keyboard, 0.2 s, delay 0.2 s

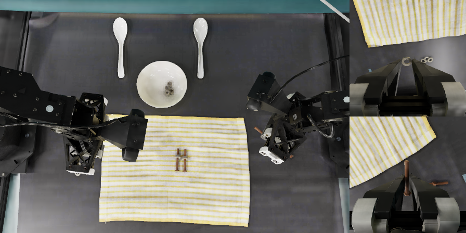R 207 696 154, -26 97 0, 51 14 85, 4. L -173 667 132, 1 100 -1, -12 -1 -99, 14. Camera 797, -1 96 27, 100 1 0

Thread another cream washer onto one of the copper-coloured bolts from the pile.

R> a29 r2 w1 i2 q3 j7 x4 L> d14 r6 w3 q1 x14
